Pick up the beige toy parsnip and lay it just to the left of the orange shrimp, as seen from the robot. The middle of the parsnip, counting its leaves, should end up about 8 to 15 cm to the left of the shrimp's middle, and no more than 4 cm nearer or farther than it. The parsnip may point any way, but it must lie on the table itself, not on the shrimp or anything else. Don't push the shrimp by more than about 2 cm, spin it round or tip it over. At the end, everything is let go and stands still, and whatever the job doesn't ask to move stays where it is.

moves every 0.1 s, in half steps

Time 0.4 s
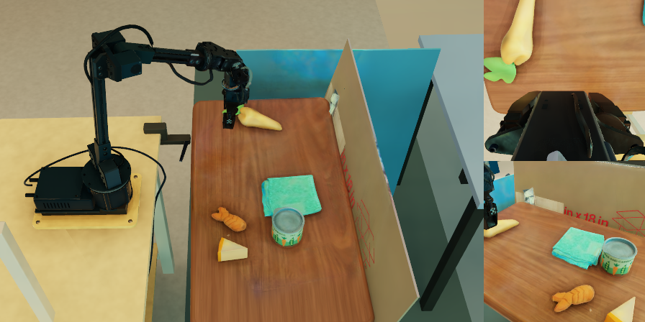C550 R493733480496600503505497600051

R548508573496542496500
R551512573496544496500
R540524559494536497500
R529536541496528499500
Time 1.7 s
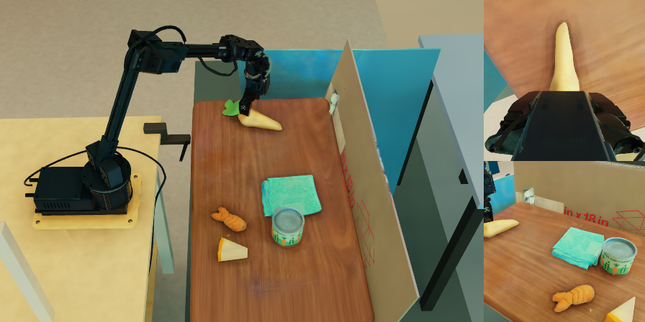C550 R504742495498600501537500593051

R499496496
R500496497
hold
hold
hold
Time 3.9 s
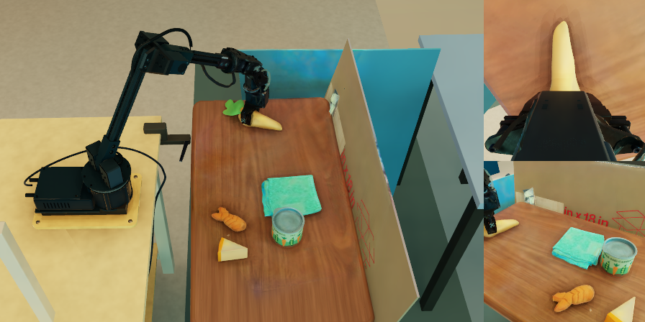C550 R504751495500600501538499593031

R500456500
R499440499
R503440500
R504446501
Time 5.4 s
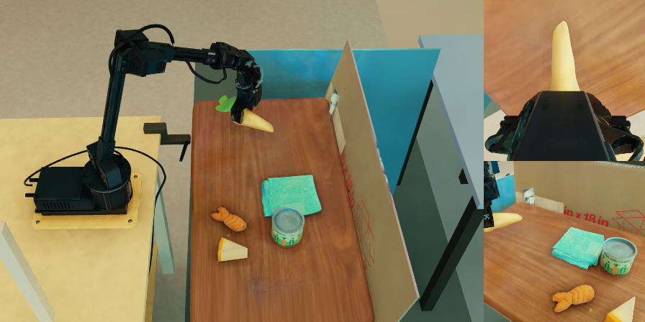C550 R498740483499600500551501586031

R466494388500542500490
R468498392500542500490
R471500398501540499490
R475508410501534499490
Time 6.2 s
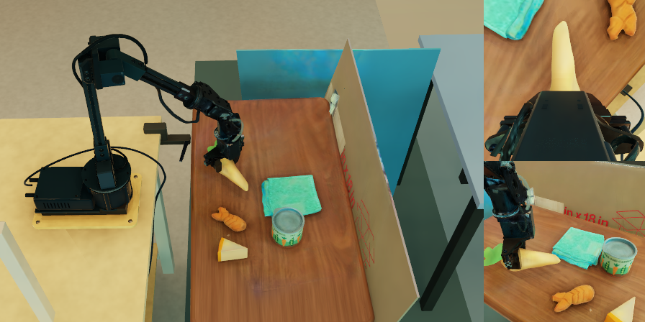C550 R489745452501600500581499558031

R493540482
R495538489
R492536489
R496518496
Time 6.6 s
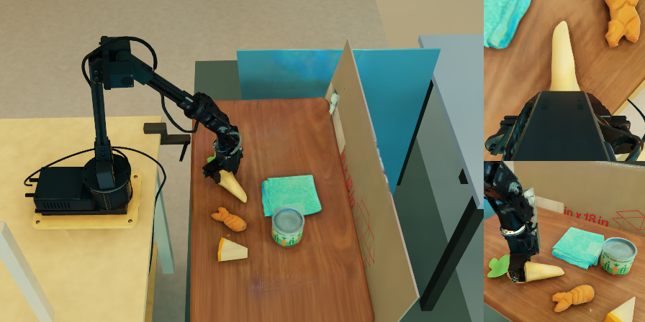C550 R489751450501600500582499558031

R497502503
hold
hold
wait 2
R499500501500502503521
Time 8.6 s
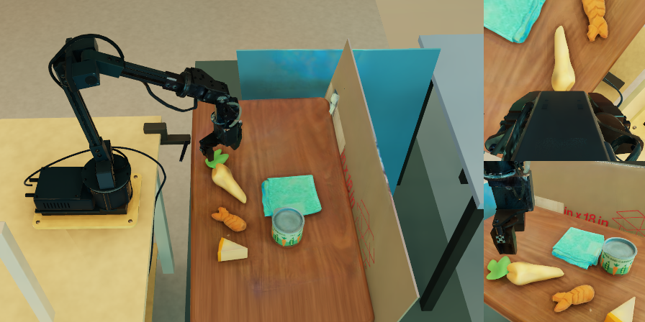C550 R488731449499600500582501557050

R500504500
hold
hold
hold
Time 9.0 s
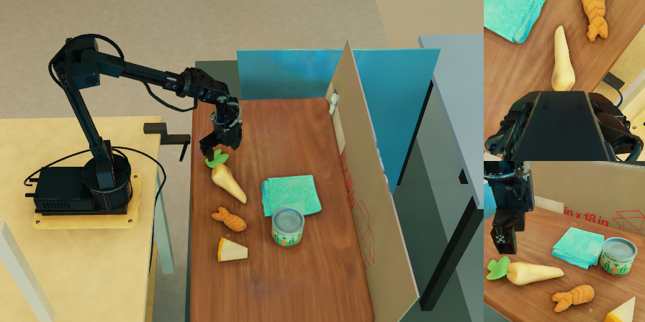C550 R488731449499600500582501557050

hold
hold
hold
hold
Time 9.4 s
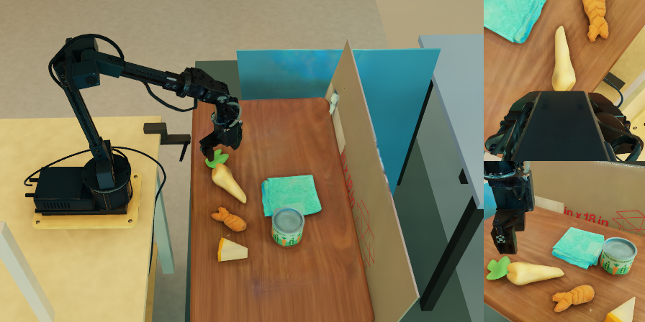C550 R488731449499600500582501557050

hold
hold
hold
hold
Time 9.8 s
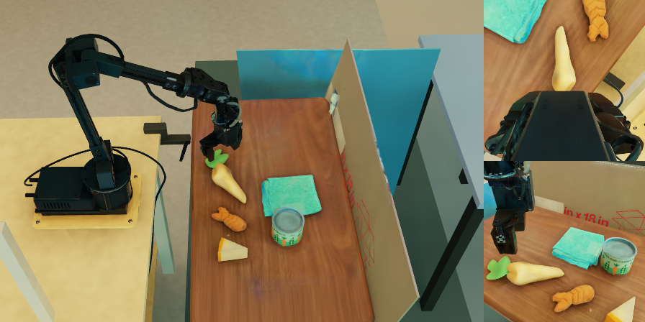C550 R488731449499600500582501557050

done
